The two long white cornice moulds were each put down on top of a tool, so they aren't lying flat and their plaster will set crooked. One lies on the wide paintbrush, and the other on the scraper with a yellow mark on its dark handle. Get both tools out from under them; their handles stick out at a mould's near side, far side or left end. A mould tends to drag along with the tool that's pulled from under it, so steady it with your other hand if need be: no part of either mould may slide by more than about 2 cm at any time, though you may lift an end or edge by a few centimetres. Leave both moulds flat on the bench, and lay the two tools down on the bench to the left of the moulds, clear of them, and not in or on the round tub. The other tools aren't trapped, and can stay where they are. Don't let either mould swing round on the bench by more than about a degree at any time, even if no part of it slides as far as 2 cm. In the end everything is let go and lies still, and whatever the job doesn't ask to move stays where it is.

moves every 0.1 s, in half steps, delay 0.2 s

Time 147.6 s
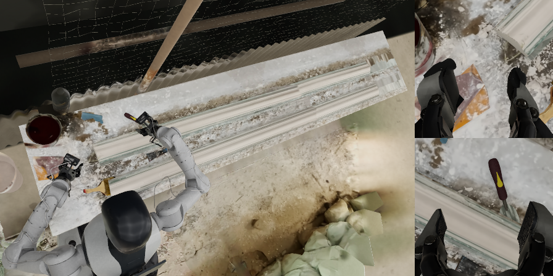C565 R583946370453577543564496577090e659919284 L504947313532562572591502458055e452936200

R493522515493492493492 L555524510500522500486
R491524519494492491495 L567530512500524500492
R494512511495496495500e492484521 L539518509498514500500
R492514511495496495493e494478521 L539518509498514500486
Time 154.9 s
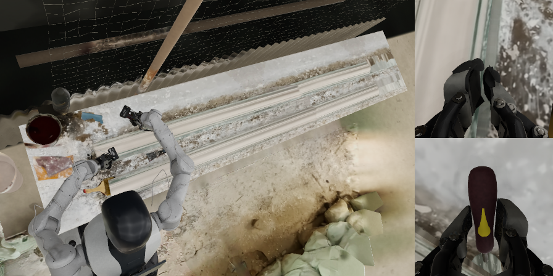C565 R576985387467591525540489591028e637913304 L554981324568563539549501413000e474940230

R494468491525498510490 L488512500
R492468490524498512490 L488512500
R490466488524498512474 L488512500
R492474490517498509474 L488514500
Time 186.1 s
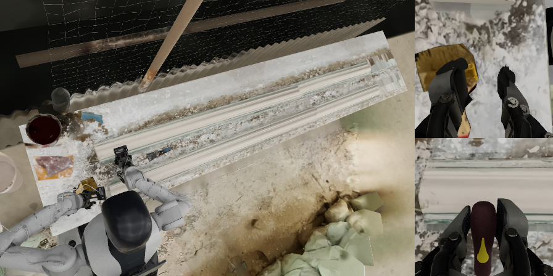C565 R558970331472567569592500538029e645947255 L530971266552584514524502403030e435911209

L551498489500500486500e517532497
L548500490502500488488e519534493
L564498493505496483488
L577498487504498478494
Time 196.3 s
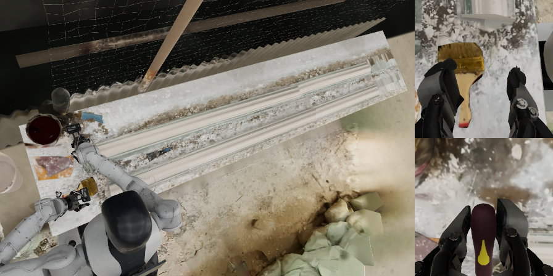C565 R502978347480587546592500540028e579941277 L519958266569567525534500406055e430899187

R488528500494498497490 L488492500
R490522500496498497490e497486516 L492492501
R492518499e503490517 L498494502
R497512504 L502494502
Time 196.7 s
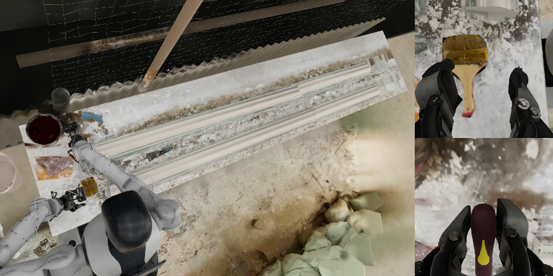C565 R499984347482590541591500540028e575937278 L514957266569568526535500406059e429896185

R498512500 L504494501
R498512500498500500490 L504494501
R498512498 L504494501
R496510499 L506494499
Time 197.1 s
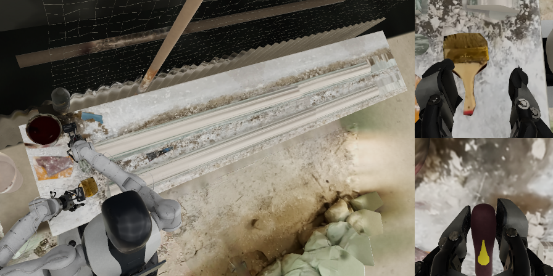C565 R499986348483590540591499540028e576936280 L514957266569568526535500406059e429896185

R494508497e506498509 L504496499
R496506497500498500522e508498510 L504498499
R501500504502498498522
R500500500502500500518
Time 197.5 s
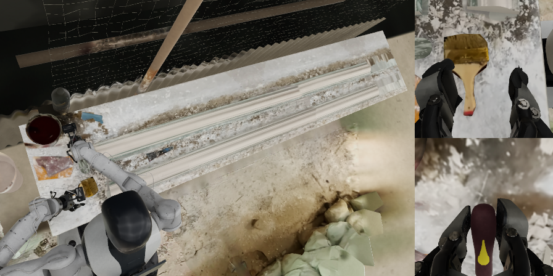C565 R498989347483590539592500540030e576936281 L514957267569567526535500406059e429896185

hold
hold
R498504498
hold
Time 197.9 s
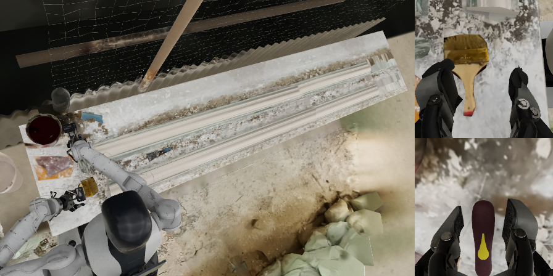C565 R499988348482590540592500540049e576936281 L514957266569567526535500406059e429896185

hold
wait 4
R500486500
R500472500
R503444496504500501500
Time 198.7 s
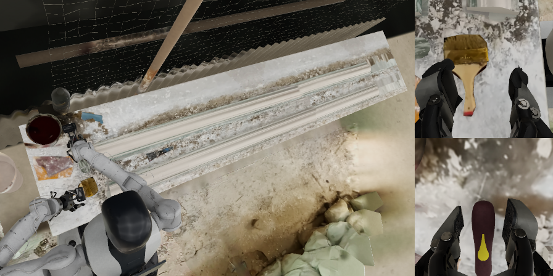C565 R499988347483590540591500540049e576936281 L514957266569567526535500406059e429896185

R503422494509500504500
R505410483519498509500
R511410472526498513500
R512434470523498510500
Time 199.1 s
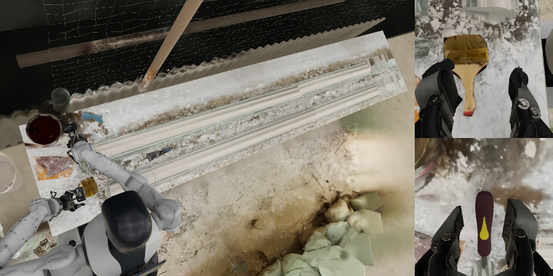C565 R499976346481588544592499540049e579937282 L514957266569567526535500406059e429896185

R508454477515500507500
R504478489508500503500
R501494496e497508485
Re494506487
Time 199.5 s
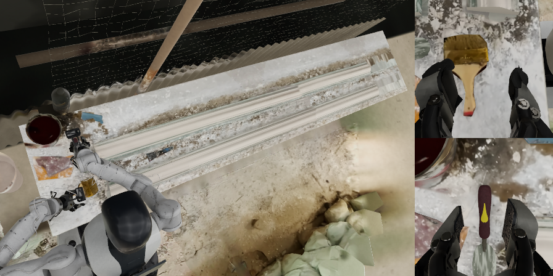C565 R501963341476579556591500540049e585941281 L514957266569567526535500406059e429896185

hold
hold
hold
hold
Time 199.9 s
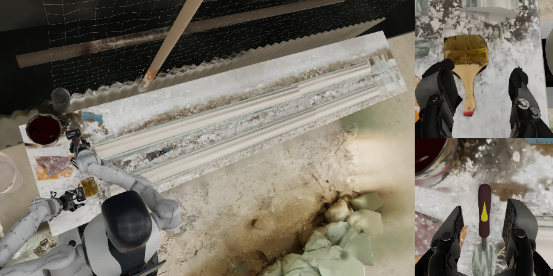C565 R501964341476579556591499541049e585942279 L514957266569567526535500406059e429896185

hold
hold
hold
hold
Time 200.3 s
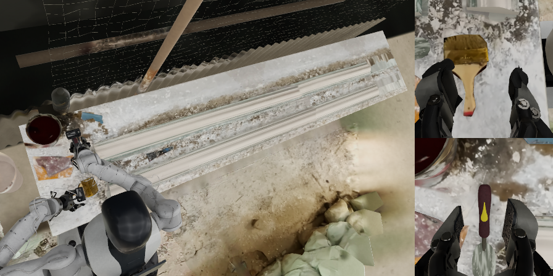C565 R501963341476579556591499541049e585942279 L514957266569567526535500406059e429896185

hold
hold
hold
hold
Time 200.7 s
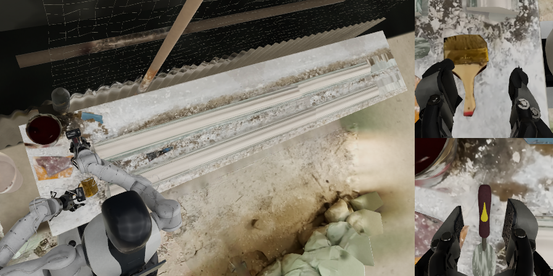C565 R501963341475579556591499541049e585942279 L514957266569567526535500406059e429896185

hold
hold
hold
hold
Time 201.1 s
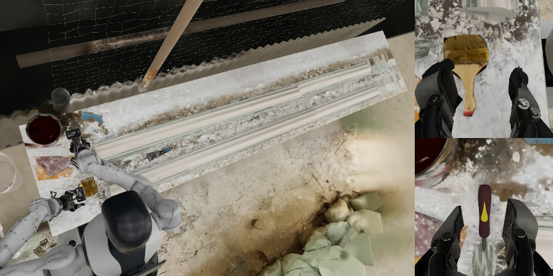C565 R501963341475579556591499541049e585942279 L514957266569567526535500406059e429896185

done
